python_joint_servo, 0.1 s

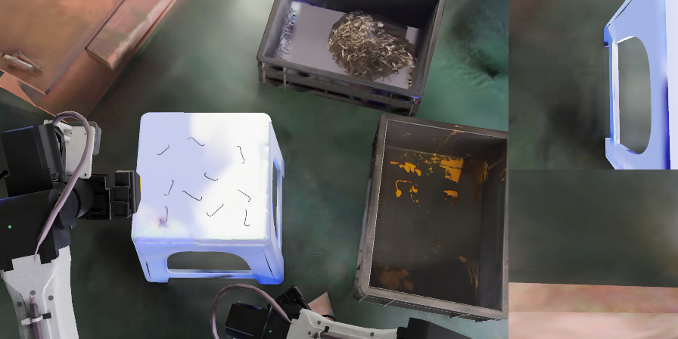R joints 72 87 43 -56 12 -51, 89 -67 20, 14 -23 -96, 83 56 -2, 94. L joints 12 76 94 -82 7 11, 273 266 298, 46 -3 -89, -2 -100 2, 94. Camera 9 5 1102, 34 3 -94, 1 -100 -3
right.servo_j([1.256, 1.525, 0.745, -0.971, 0.212, -0.893])
right.gripper.move(0.094)
left.servo_j([0.203, 1.318, 1.648, -1.435, 0.125, 0.186])
left.gripper.move(0.094)

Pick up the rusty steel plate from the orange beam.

right.servo_j([1.247, 1.519, 0.741, -0.966, 0.209, -0.893])
right.gripper.move(0.052)
